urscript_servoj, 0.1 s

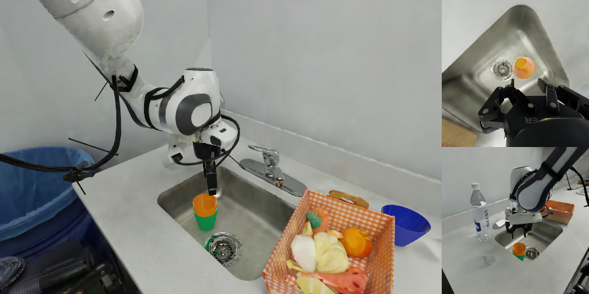R joints 2 20 7 -127 -8 148 51, 549 88 167, 2 -1 -100, 58 81 0, 65. Camera 193 -345 614, 60 64 -49, 72 -69 -3
servoj([0.0286, 0.3550, 0.1281, -2.2164, -0.1337, 2.5786, 0.8841])
rq_move(67)

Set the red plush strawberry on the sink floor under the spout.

servoj([-0.0851, 0.1301, 0.1455, -2.3444, -0.0126, 2.5441, 0.6673])
rq_move(99)
